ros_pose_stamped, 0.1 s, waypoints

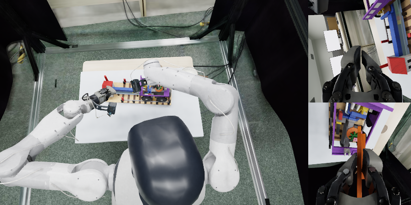R 493 -10 224, 28 0 -96, 94 21 27, 8. L 441 209 250, 58 -71 -40, -34 24 -91, 0. Camera 9 16 1235, 33 -2 -94, -5 -100 0
right_pose: {position: {x: 0.4928, y: -0.0095, z: 0.2244}, orientation: {x: 0.621, y: 0.771, z: 0.087, w: 0.112}}
right_gripper: {position: 0.0082}
left_pose: {position: {x: 0.4407, y: 0.2092, z: 0.2504}, orientation: {x: -0.325, y: 0.771, z: -0.525, w: 0.157}}
left_gripper: {position: 0.0000}

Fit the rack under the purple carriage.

right_pose: {position: {x: 0.4952, y: -0.0100, z: 0.2226}, orientation: {x: 0.683, y: 0.727, z: 0.039, w: 0.067}}
right_gripper: {position: 0.0000}
left_pose: {position: {x: 0.4569, y: 0.1643, z: 0.1991}, orientation: {x: -0.399, y: 0.725, z: -0.537, w: 0.162}}
